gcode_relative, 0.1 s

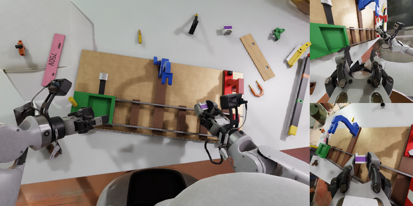R 331 -68 89, 77 42 -48, 24 -88 -40, 32. L 283 251 154, 30 -78 -55, -19 -61 77, 54. Camera 155 195 868, 23 -14 -96, -3 -99 14

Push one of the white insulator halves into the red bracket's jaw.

T1 G91 G1 X-1.4 Y-20.7 Z0.6 A-3.4 B-1.3 C-3.5 S0.0
T2 G91 G1 X-8.9 Y19.9 Z-3.5 A4.3 B-2.4 C-3.6 S64.4
